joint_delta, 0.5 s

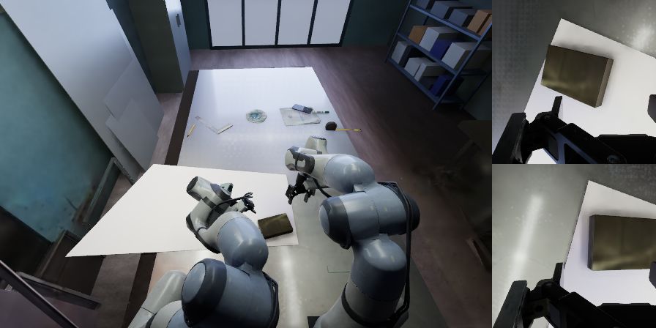R joints 22 17 -19 -114 17 110 -25, 505 -204 157, -33 16 -93, -30 92 26, 88. L joints 67 -44 -82 -146 -90 103 12, 411 35 165, 2 -61 -79, -45 70 -55, 88. Camera -128 31 1109, 68 1 -73, 1 -100 -1

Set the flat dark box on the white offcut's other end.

done
